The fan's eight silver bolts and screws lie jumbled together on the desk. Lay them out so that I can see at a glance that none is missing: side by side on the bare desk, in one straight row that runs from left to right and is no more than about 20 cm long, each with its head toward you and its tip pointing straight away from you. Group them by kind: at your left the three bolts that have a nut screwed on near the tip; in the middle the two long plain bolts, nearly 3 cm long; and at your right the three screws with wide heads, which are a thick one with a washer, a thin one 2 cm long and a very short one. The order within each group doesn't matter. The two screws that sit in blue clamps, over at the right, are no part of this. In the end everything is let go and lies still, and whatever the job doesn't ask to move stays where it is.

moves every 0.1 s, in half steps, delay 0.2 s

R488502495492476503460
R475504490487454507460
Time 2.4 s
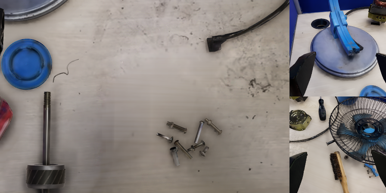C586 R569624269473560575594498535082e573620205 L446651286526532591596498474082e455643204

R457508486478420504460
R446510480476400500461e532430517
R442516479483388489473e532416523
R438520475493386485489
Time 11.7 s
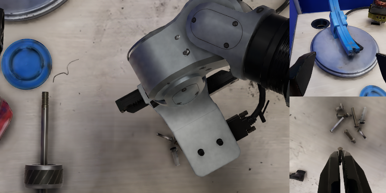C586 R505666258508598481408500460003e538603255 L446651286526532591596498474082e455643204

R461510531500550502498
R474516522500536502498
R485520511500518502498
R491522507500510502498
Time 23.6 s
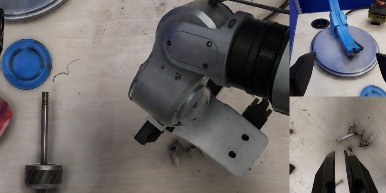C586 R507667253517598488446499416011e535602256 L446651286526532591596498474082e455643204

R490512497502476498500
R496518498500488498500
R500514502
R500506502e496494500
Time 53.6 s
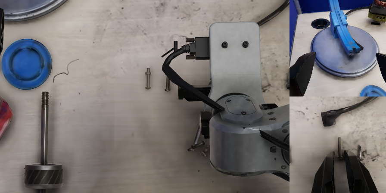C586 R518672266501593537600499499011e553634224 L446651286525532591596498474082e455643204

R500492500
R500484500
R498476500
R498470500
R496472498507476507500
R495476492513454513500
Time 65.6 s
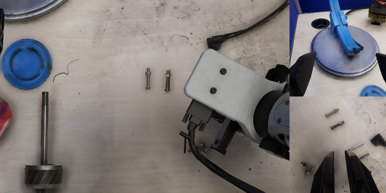C586 R511664261448584514533504594013e569612233 L446651286525532591597498474082e455643204

R509514483504394451500
R511514485505396467500e464474543
R513510489504394482500e476484524
R509506493505394492500
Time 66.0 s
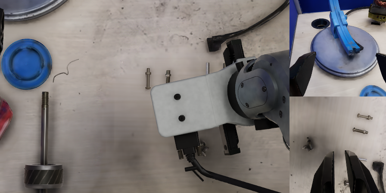C586 R510664257469594488466500594013e563604245 L446651286525532591597498474082e455643204

R502498498508390497500
R502498496508390497500
R502498496506390499500
R502498496506390499500
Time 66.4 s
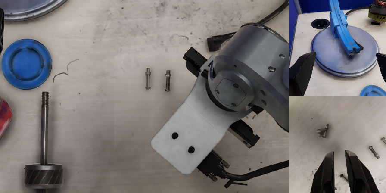C586 R511665254482595475421501561013e558602249 L446651286525532591597498474082e455643204

R502498498506392499500
R502496498506392499500
R502496498506392501500
R502496500506392501500
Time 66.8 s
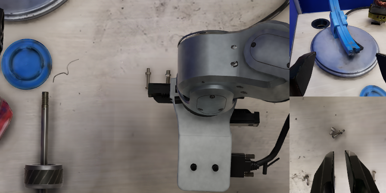C586 R510665251501596471400500497013e550602253 L446651286525532591597498474082e455643204

R502496498506392503500
R502496498504394504500
R500496498504394504500
R496496500504394504500
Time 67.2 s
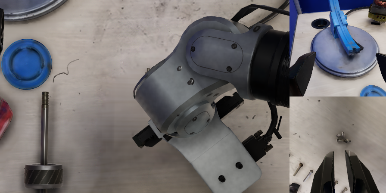C586 R510665249517597480424499435013e540602255 L446651286525532591597498474082e455643204

R496496500504394506500
R496498498502392506500
R494500499502392506500
R496500504506402505500
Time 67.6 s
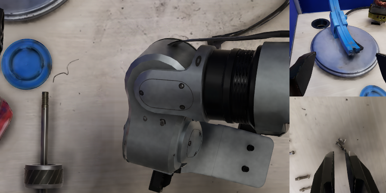C586 R510666246523597493480498402013e533604255 L446651286525532591597498474082e455643204

R496502504506414503500
R498506504504440502500
R494506504504458502500e482462506
R496512504502482502500e484466503
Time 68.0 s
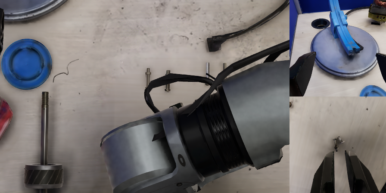C586 R509667245519598507542498409013e529601256 L446651286525532591597498474082e455643204

R498518502500494500500
R500516500
R499506506
R499502508
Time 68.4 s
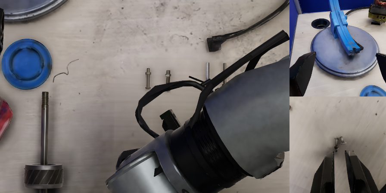C586 R509669244518598509551499414013e526598256 L446651286525532591597498474082e455643204

R499500506
R497500508
R497498508
R497498506
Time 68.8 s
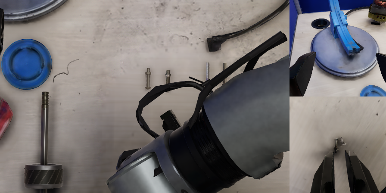C586 R509669244518598509551499414013e526598256 L446651286525532591597498474082e455643204

R498498504
R498498502
hold
hold
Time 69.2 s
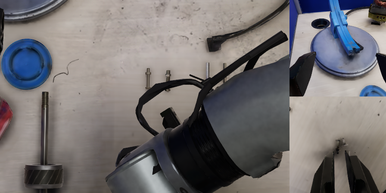C586 R509669245518598509550499413013e526598256 L446651286525532591597498474082e455643204

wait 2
R500502502
R500506504
R500508504
R502512502e488482501
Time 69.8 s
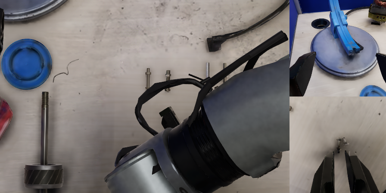C586 R509669245518598509549499413013e526598256 L446651286525532591597498474082e455643204

R502514500e484478499
R504516496
R505516494
R506512496
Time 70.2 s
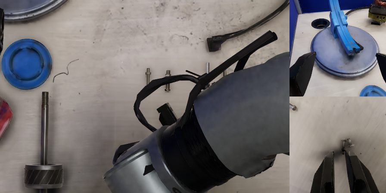C586 R508671246517598510550500413013e524596256 L446651286525532591597498474082e455643204

R504508496
R504506496e492492499
R504504498e494490499
R504504496
